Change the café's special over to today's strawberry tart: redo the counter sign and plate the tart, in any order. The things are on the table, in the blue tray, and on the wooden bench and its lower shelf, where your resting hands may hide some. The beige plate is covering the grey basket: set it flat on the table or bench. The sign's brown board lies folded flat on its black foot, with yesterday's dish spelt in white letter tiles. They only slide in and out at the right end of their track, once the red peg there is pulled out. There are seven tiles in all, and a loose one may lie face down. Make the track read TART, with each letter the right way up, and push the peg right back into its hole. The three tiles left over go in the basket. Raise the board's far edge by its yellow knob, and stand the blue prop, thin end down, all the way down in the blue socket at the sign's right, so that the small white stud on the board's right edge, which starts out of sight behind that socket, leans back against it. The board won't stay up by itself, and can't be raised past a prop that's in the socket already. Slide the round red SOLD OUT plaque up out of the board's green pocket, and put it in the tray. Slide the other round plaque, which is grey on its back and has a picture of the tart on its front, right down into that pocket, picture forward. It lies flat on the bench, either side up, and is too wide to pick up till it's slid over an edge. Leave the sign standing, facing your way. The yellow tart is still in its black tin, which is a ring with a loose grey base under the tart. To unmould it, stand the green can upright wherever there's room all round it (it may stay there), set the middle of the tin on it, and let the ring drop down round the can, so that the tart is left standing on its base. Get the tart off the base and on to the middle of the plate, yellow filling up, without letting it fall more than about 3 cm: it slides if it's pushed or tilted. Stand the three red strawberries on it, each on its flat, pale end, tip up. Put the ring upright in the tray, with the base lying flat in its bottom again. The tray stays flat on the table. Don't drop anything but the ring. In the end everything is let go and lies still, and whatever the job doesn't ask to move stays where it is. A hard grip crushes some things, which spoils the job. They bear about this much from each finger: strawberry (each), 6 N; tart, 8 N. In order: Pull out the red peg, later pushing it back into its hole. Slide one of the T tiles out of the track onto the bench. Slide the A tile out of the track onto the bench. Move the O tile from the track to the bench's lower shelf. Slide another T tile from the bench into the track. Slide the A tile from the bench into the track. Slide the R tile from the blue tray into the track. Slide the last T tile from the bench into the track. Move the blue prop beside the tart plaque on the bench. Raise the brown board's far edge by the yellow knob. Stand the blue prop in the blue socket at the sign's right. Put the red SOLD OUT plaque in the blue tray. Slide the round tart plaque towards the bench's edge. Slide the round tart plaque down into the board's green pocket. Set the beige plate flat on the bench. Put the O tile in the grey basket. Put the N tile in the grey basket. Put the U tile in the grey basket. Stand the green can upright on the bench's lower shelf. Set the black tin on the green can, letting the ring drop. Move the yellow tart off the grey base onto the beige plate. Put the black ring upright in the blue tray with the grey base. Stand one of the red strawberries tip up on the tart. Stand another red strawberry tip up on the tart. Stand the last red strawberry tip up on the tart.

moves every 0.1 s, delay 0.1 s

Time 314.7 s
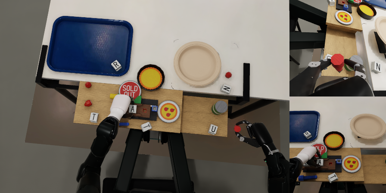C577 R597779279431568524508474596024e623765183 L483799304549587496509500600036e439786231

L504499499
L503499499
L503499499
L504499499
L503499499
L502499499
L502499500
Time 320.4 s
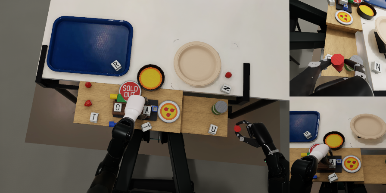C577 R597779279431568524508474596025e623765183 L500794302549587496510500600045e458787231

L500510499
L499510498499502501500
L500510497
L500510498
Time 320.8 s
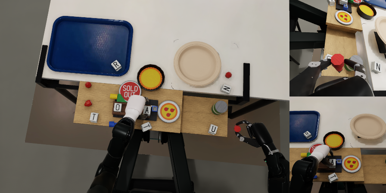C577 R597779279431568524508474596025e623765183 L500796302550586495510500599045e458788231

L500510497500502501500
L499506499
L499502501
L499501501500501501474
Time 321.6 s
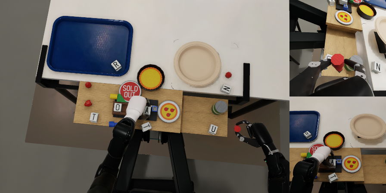C577 R597779279431568524508474596025e623765183 L501798302551586494512500599036e457788229

L498501500500500501492
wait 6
L499489500
L498478500
L485476501
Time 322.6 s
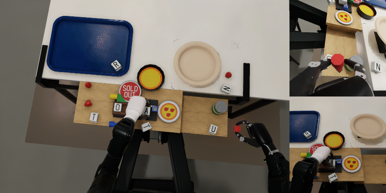C577 R597779279431568524508474596025e623765183 L500796301549587492513501599036e456788230

L472479501
L462486500
L460490500
L458493499
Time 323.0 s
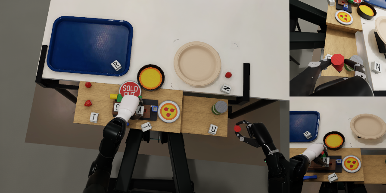C577 R597779279431568524508474596025e623765183 L491790301550586494514499599036e449786233

L456495499500497501490
L469498499500497501490
L471499498
L468498496e462491493
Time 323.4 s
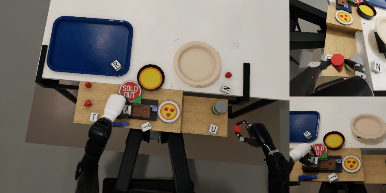C577 R597779279431568524508474596025e623765183 L478788301549587495512499599036e435784233

L459498497e453488491
L467500499
L469501499
L468500497499499499490
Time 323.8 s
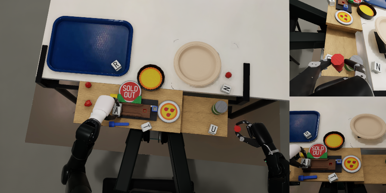C577 R597779279431568524508474596025e623765183 L466787299550587494513499599036e421780230

L459501497e459484485
L469501499e465484489
L467504498499497502490
L467504496
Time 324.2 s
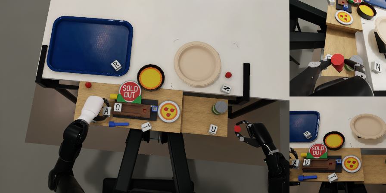C577 R597779279431568524508474596025e623765183 L455787299549587495511499599036e411776226

L460505495e467482480
L471503498e473483486
L469506497
L468507496
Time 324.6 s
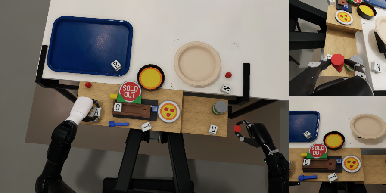C577 R597779279431568524508474596025e623765183 L444788298549587495510500599036e402771221

L461509495
L471505497
L474510497
L474514497
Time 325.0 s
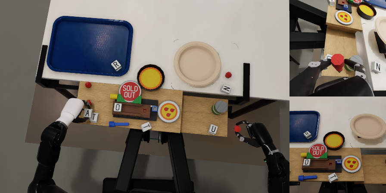C577 R597779279431568524508474596025e623765183 L433791297549587494511500599036e397767216

L471516496e487489486
L476513496499497499490e487488488
L485513497
L493515498
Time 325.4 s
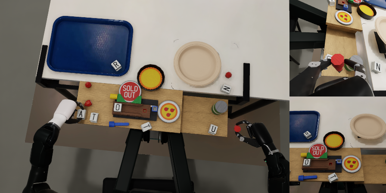C577 R597779279431568524508474596025e623765183 L424795297550587496509500600036e393765212

L498514499
L499511499e495495498
L500507499e493492498
L499508498
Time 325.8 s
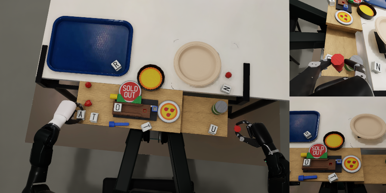C577 R597779279431568524508474596025e623765183 L423800296550587495510500599036e392764211

L497506500
L500508500
L500509500
L501506500e494493500
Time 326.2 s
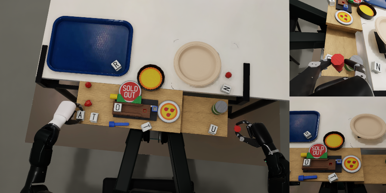C577 R597779279431568524508474596025e623765183 L422802297549587495509500600036e391763211

L502503499e494492500
L499502498
L499501499500500500517
L500501499500500500517
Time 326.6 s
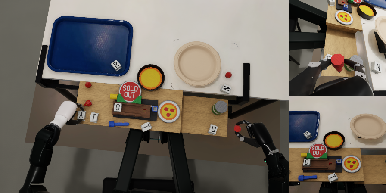C577 R597779279431568524508474596025e623765183 L423803297550587495510500599036e390762211

L500501499500499500511
hold
hold
hold
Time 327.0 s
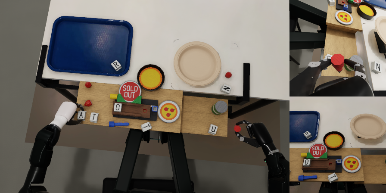C577 R597779279431568524508474596025e623765183 L422803296550587495509500600041e390762211

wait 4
L498490500
L497480500
L506471504500500501469
L516467507501500503469
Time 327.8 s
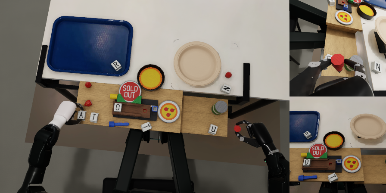C577 R597779279431568524508474596025e623765183 L423799296550586496508500600036e389760211

L530473511502501504486
L537482513503502504500
L536489511502502503500
L540493510502502503500
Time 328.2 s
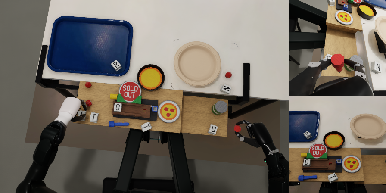C577 R597779279431568524508474596025e623765183 L433791300544590498507499600013e391761218

L540496511502502503500
L542497510501503502500
L538499509501502502500
L534499509501502502500e532522519
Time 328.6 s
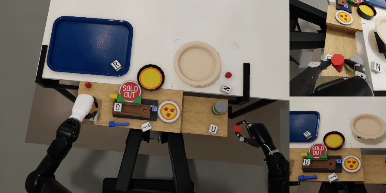C577 R597779279431568524508474596025e623765183 L444791303539592499508498600013e397765225

L529501507501502501500e533523515
L528501506501501499500
L521501505
L513499503
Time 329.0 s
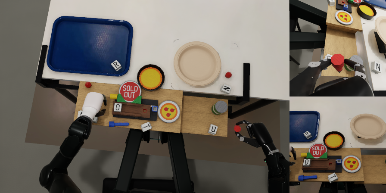C577 R597779279431568524508474596025e623765183 L453792305537593500508497600013e407771230

L509501502500501501500e514509503
L506504502e516511501
L510505501500501500500
L508506501
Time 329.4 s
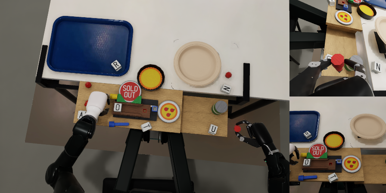C577 R597779279431568524508474596025e623765183 L456792306536593501509496600013e411774231

L507506501500501501500
L507507501
L506505501e512507501
L504502501e510506501
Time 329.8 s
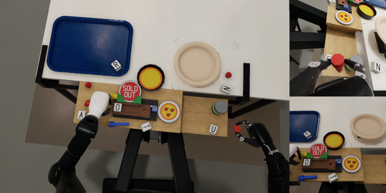C577 R597779279431568524508474596025e623765183 L458794306535594501509496600013e413775231

L503500500
hold
hold
hold
hold
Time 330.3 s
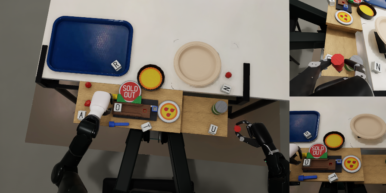C577 R597779279431568524508474596025e623765183 L459794307535594501510495599013e415777231

hold
L500507500500500501500
L499515499
L503517497
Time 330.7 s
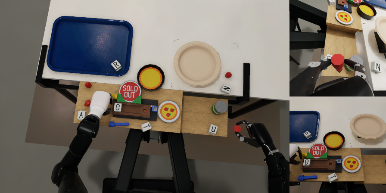C577 R597779279431568524508474596025e623765183 L458796307534594501509496599013e416777231

L507515496498500501500
L514507497
L519500498
L522499498e521509502
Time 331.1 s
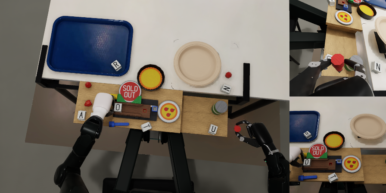C577 R597779279431568524508474596025e623765183 L460800306532595500509497600013e419779230

L523497499e523510502
L524498498
L523497499
L522498499
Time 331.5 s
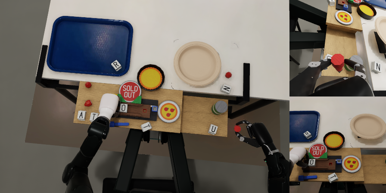C577 R597779279431568524508474596025e623765183 L467801305532595499509498600013e426782231

L523498499
L522498499
L522498499e524508499
L522498498e526508498
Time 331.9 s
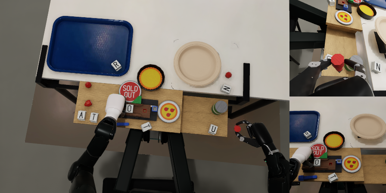C577 R597779279431568524508474596025e623765183 L475800305532595500509497600013e433784232

L524499497
L522499498
L521499498
L522499498
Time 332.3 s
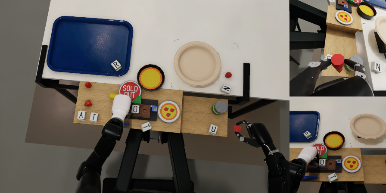C577 R597779279431568524508474596025e623765183 L481800304533595500509497600013e440786232

L522499498e525505498
L522499498e528505497
L524499498
L521499498
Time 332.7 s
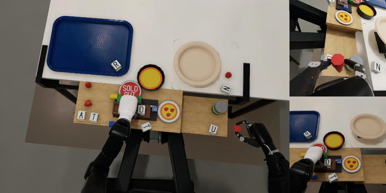C577 R597779279431568524508474596025e623765183 L489800303533594500509497600013e448787231

L520498498
L515489498500501496500e517500501
L510480499499501493500e514499504
L509481500499500490539
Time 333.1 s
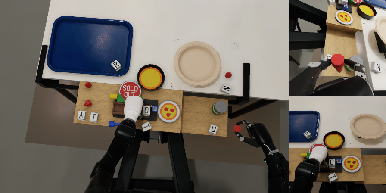C577 R597779279431568524508474596025e623765183 L494799302535594499509498600013e454787231

L512485500499500489539
L512492499498500491521
L510494499498500493505
L509496499498500494500
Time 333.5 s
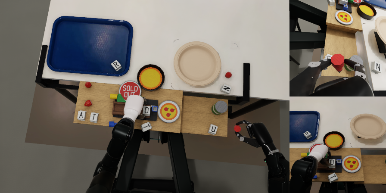C577 R597779279431568524508474596025e623765183 L497795302545589496509500600045e456787232

L505497499499500496500
L503498500
L502498500
L502499500
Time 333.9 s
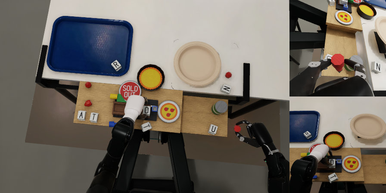C577 R597779279431568524508474596025e623765183 L499794302548587495509500600045e457787232

L501499500
hold
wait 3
L500505500
L500509500
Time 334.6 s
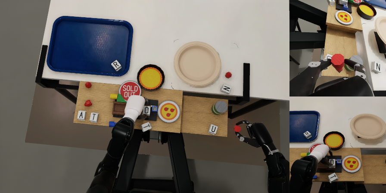C577 R597779279431568524508474596025e623765183 L499794302549587495510501600045e457787232

L500509500
L500509498
L500509498
L500509498500501501500
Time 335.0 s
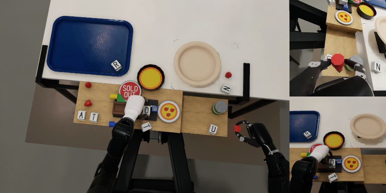C577 R597779279431568524508474596025e623765183 L499796302550587496508500600045e457788230

L501509497
L501505499
L501502501
L501500501501501501474
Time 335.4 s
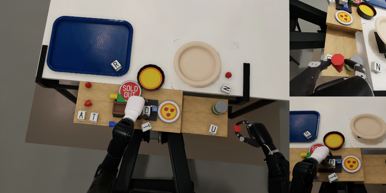C577 R597779279431568524508474596025e623765183 L499799302549587495509501600045e457788229

L501500501501501500474
L501500500501501500489
L501500500501501501492
L501500500501500501492
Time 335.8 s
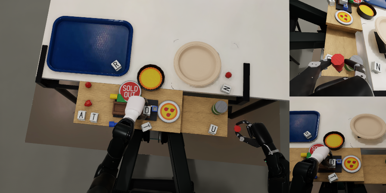C577 R597779279431568524508474596025e623765183 L499799302550587495509501600037e457788229

L500500500501500501492
hold
hold
hold
hold
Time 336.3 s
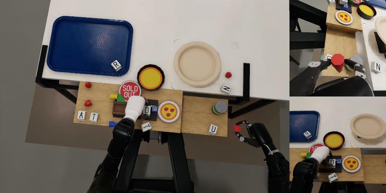C577 R597779279431568524508474596025e623765183 L499799302549587496509500600037e457788229

L501490499499502500490
L502480499
L514478497500510499490
L526480497501517499490
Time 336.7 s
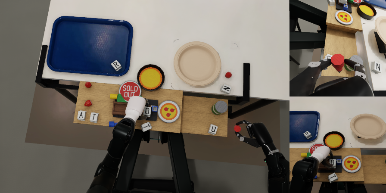C577 R597779279431568524508474596025e623765183 L501796301549587492513501599037e457787231

L532488495501518500490
L534492494501516501490
L531494494501514500490e496490519
L533496493501514500490e494489520
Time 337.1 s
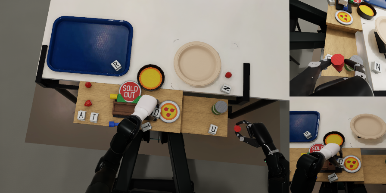C577 R597779279431568524508474596025e623765183 L515791297546586480538501593037e458784238

L532499494501514501490
L528500495500512501490
L532501494500513500490
L536503492500514500490e505487519
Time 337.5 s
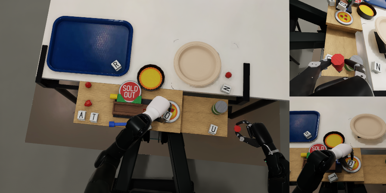C577 R597779279431568524508474596025e623765183 L524793295542587474551501586036e459781243

L537503491500514500490e504486520
L533505494501514501490
L532508496501513501490
L533509493500513500490
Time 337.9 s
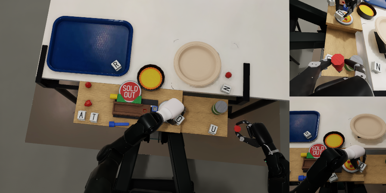C577 R597779279431568524508474596025e623765183 L537795292536587467566501575036e462777249

L536511490500514499490
L535514491500514500490e514483518
L534516491500514501490e514479521
L519509498501509502490
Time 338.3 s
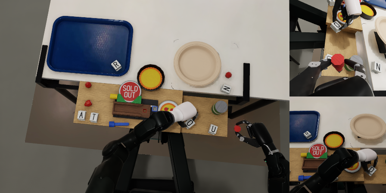C577 R597779279431568524508474596025e623765183 L551802287530586460579501561036e468773253

L515513499501508501490
L517521497500510500490
L517526495500510501490e515482513
L514519497500507500490e512480515
